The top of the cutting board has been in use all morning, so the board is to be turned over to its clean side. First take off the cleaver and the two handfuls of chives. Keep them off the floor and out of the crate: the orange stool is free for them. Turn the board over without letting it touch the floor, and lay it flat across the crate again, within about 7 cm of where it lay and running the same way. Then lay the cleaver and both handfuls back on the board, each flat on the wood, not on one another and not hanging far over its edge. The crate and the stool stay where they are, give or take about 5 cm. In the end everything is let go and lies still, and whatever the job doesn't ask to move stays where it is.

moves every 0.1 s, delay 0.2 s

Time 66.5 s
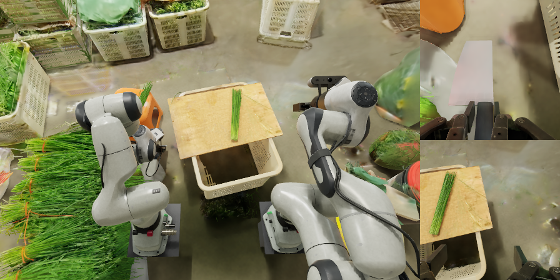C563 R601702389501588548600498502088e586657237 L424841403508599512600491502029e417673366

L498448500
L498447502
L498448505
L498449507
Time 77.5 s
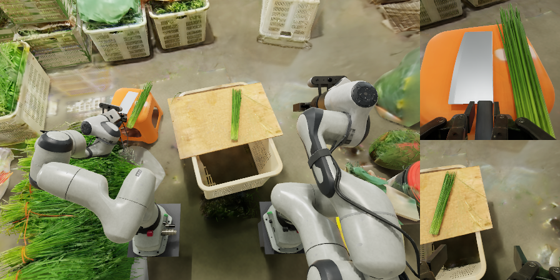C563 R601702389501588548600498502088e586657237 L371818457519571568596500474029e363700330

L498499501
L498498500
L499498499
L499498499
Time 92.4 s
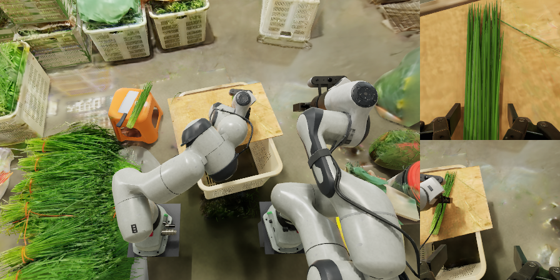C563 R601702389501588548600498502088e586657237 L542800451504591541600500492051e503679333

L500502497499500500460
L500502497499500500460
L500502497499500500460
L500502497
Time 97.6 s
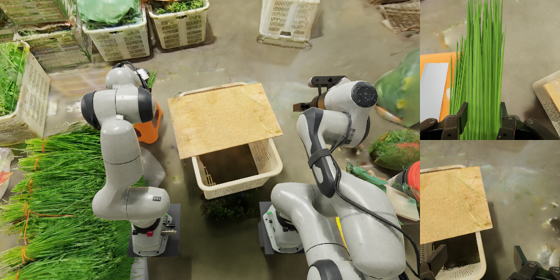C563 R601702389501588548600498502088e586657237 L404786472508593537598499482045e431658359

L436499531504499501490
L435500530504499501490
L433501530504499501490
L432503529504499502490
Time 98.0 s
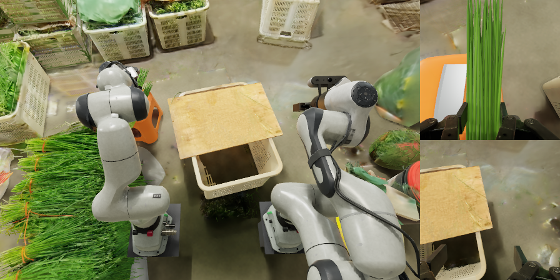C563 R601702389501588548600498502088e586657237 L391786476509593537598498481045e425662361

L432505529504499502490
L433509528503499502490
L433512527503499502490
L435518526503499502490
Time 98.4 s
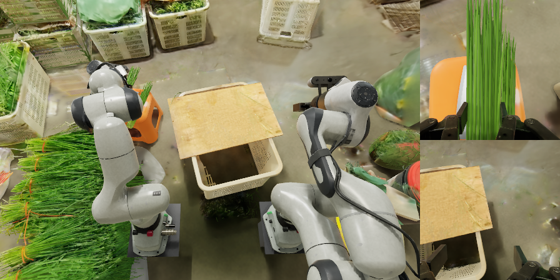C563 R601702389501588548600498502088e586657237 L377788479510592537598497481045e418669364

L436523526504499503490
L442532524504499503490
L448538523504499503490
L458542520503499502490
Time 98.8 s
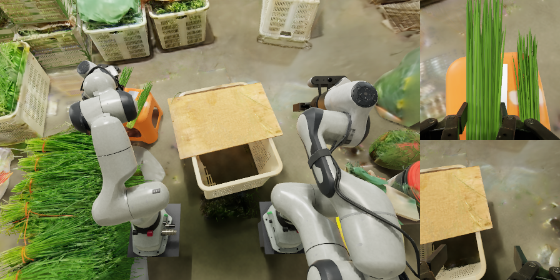C563 R601702389501588548600498502088e586657237 L364793482510592537598497480045e412678367

L466541519503498502490
L471533517503498502490
L475526516504498503490
L476520514504498503490
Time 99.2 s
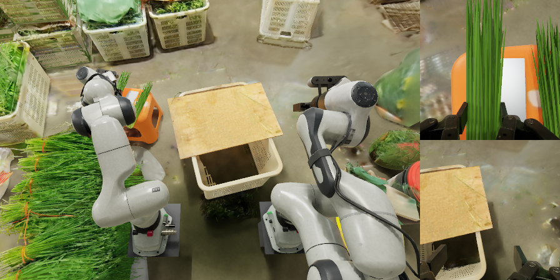C563 R601702389501588548600498502088e586657237 L360805484511592537598497480045e408688369

L475515513504498503490
L474512512504498503490
L473509512505498503490
L474508511505497503490
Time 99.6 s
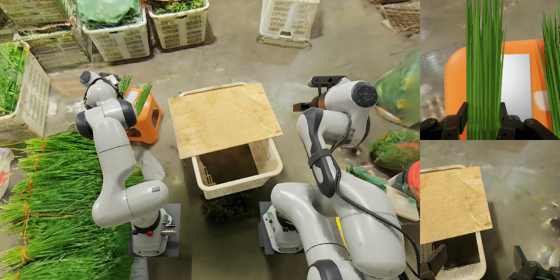C563 R601702389501588548600498502088e586657237 L360813485511593536598496479045e407695370

L474508510504497503490
L474508510504497504490
L475509510504497504490
L475508510504497504490
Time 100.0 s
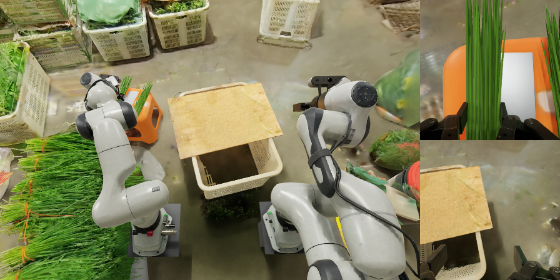C563 R601702389501588548600498502088e586657237 L360815485512592536598496479045e406698371

L475506510504497504490
L475505509504497504490
L475503509504497504490
L475502509504497504490
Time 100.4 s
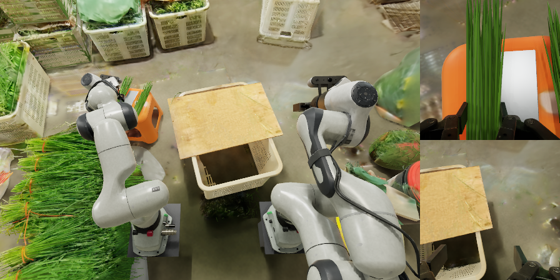C563 R601702389501588548600498502088e586657237 L360817485512592536598496479045e406700371

L475502509504497503490
L476501508504497503490
L481499508503497502490
L488496507503498501490
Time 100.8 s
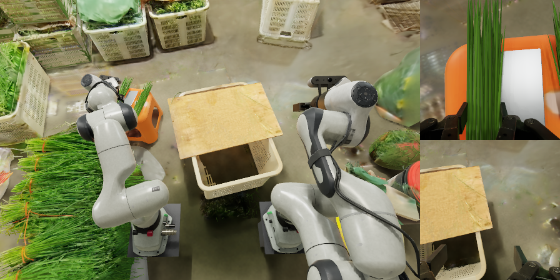C563 R601702389501588548600498502088e586657237 L357818486510592538598498480045e405702371

L496493508
L500493506
L504495504
L505496501
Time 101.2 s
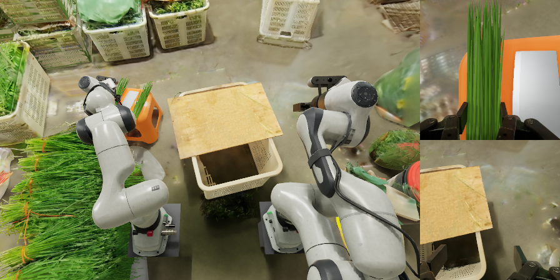C563 R601702389501588548600498502088e586657237 L352818487508591540598500482045e403705370

L505498499
L504499497
L503499497
L502499497
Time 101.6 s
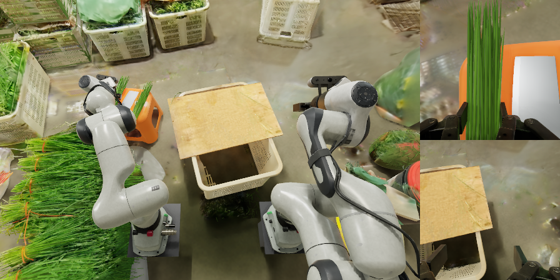C563 R601702389501588548600498502088e586657237 L353817488508591541598500482045e403705370

L502499497
L502499497
L502499497
L502499497
L501499497
L501499497
L500499498
hold
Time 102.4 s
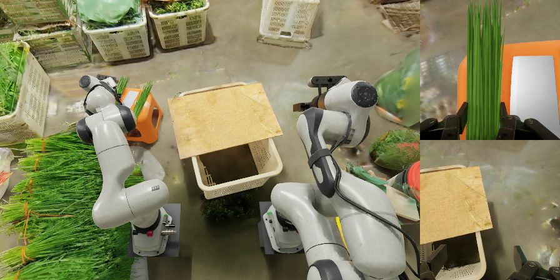C563 R601702389501588548600498502088e586657237 L354817488508591541598499482045e403704370

hold
hold
hold
hold
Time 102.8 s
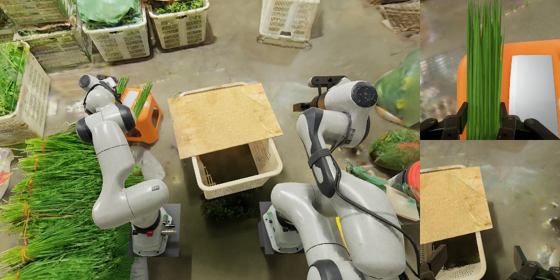C563 R601702389501588548600498502088e586657237 L354817487508591540598499481045e403704370

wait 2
L500503500
L500505500
R500508509500500501488 L500506500
R501516519499500502488 L500507500
R501525528499499504488 L499507501500500500517
R501532535497499506500 L499506501500500501517
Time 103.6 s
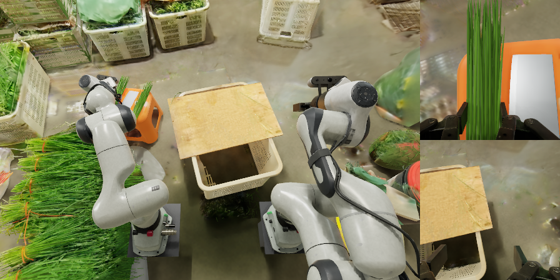C563 R601703389501587548600497502078e586655239 L354817487508591540598499481045e403703370

R500534536496498509500 L499491501500500501517
R497532535495497511500 L499476501500500501511
R496525531496497511500 L500468501
R496520530496497511500 L502460497
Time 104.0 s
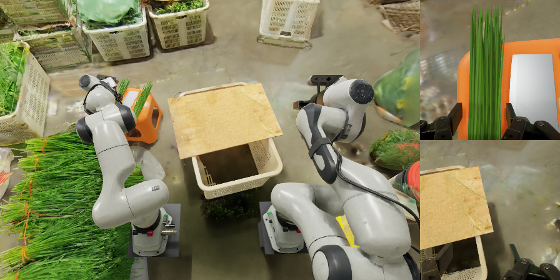C563 R603711397497588546600503502076e589648247 L354815488508591540598500481061e404702370

R496517529496497511500 L504457493498500498500
R496517529497497511500 L505458491
R497518530496497511500 L510459486497500496500
R497520531496497511500 L515461483496500494500
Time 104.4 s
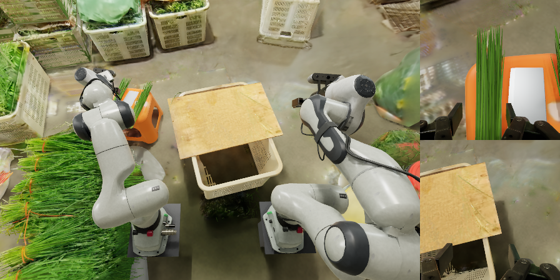C563 R603717403487589543599513503076e595640257 L354801489508591541598499482061e405693369

R498519530496497511500 L518466481496500493500
R498523534496497512500 L524471477496500490514
R499526537495497513500 L528474474496499488514
R500529540495497513500 L534480470496499486513
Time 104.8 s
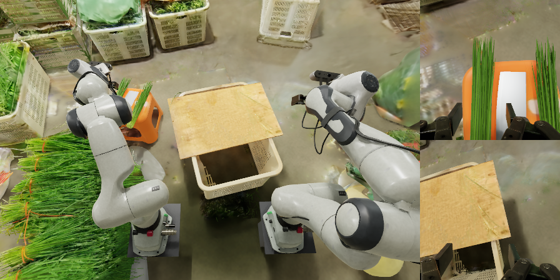C563 R603722409475588540597525504076e600635269 L358789486514591539598492483063e406682366

R501531542494497513500 L539483470496499484500
R501533542494497513500 L544487470497498483500
R501533541493497513500 L547490471498498482500
R502533540493496512500 L548493471498498482500
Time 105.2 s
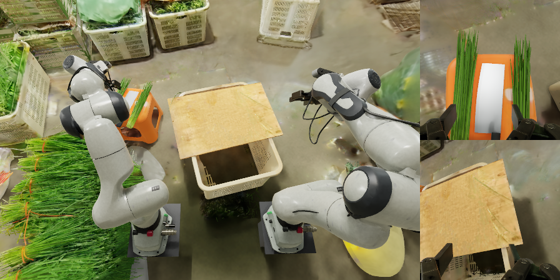C563 R603730418461584536591540505076e604631286 L366783478524591533597480485075e407672362

R503533539493496512500 L548496471499498482500
R503534539493496512500 L547496472499498482500
R504535539493496511500 L547496472499498482500
R505537539493496511500 L546495473499498483500
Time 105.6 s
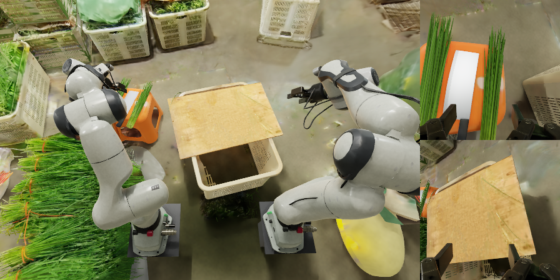C563 R602737427446578531583555505076e601630308 L379782468538588529593464489075e407665357

R505539539493496510500 L546494474499498483500
R506541538493496511500 L546494474499498483500
R507542536493496511500 L546493475500498483500
R507542535493496512500 L545493475500497483500
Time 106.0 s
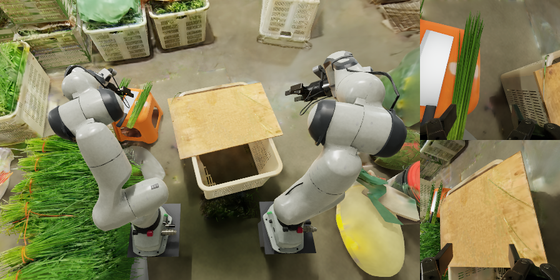C563 R602745437435571525574567504076e594636332 L391781459551582525586449493075e407660354

R506541534493496513500 L545493475500497483500
R504540533494497513500 L544492475500498483500
R503540532494497513500 L544492475500498483500
R502540530494497514500 L543492476501498484500
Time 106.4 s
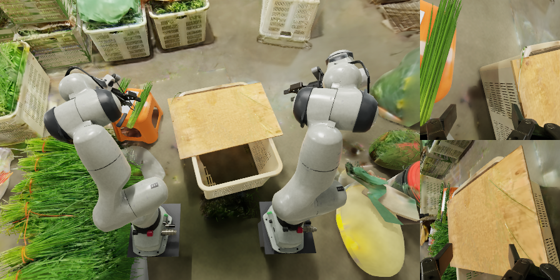C563 R603756445425563519564576501076e593648352 L404781450563575523577436499075e407657350

R501540529494496514500 L543492477501498484500
R501542527494496514500 L543492477501498484500
R501543525494497514500 L543491477501498484500
R500545521494498512500 L543492478502497484500
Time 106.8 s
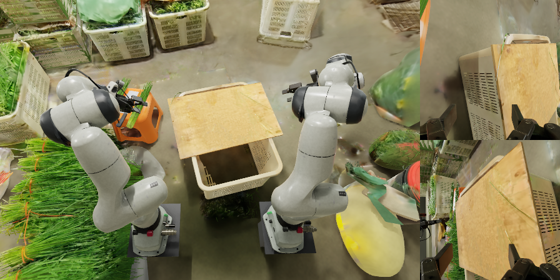C563 R603766452416552514553585500076e599663365 L416780441573565521566425504075e407654348

R499545518494498511500 L542493478502497484500
R497545513495498508500 L542495478502497485500
R496544510495499506500 L542497479502497485500
R496532507496499503500 L530497488503497489500
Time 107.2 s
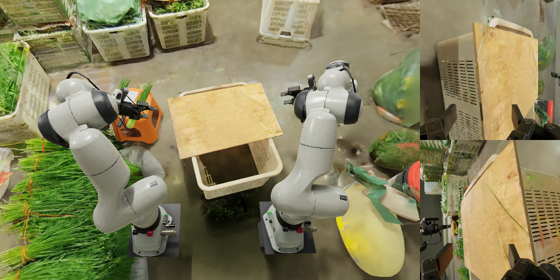C563 R603778457410543511543590498076e606678372 L428780432582554520553416509075e407653346

R497519505497500502500 L527499491503498492500
R498507504497500501500 L524500494504498493500
R498500504 L523501496504498494500
R499499503 L518500499505498495500
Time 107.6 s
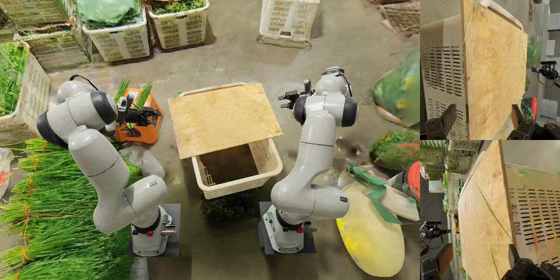C563 R602787458410542510542591498076e609686375 L437781426586547519545412513075e407652346

L514504502505498496500
R499502500 L511506505505498497500
R499503499 L509508507505498498500
R500503500 L509509508505498498500
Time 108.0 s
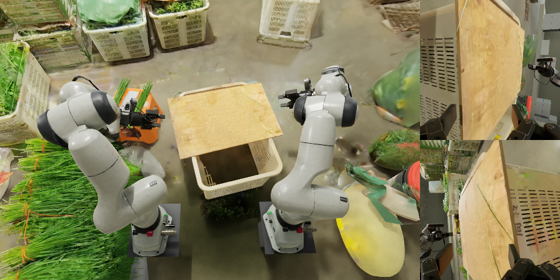C563 R602785459409541509541591496076e609686375 L442782423588544519542410514075e407653346

R500503500 L508511509505498498500
L508512510505498499500
L508513510505498499500
L507512511505498499500
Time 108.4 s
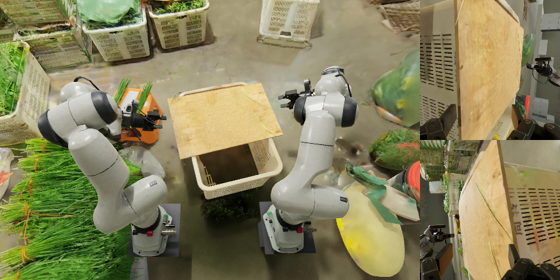C563 R602786458409541509541591495076e609687375 L444784421589542519540410514075e407653346

L506510511505498500500
L504508512506498500500
L503506512506498500500
L502505512505498500500
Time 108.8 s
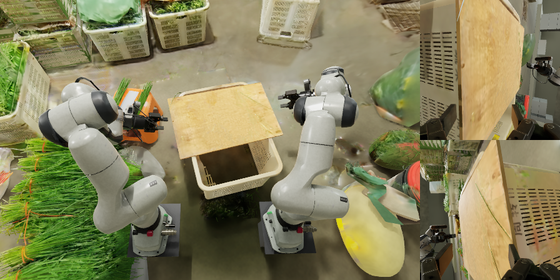C563 R602786458409541509541591495076e609687375 L445786421589542519540409514075e406654347

L502505512505498500500
L502505512505498500500
L502504510504498500500
L500503507503499499500
